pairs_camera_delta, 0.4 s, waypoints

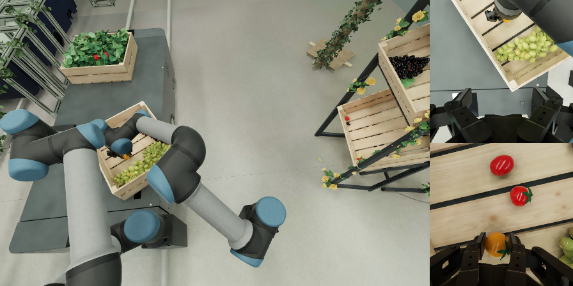R -503 68 1102, 3 48 87, 92 -35 16, 32. L -520 81 780, 5 49 87, 100 -10 0, 85. Camera 1027, -2 -48 -87

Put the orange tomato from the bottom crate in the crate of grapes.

R: position x=-1 y=+0 z=+1 rotation rx=-0.1 ry=-0.1 rz=+0.0 grip=+15 | L: position x=+0 y=+0 z=+0 rotation rx=+0.1 ry=+0.0 rz=+0.0
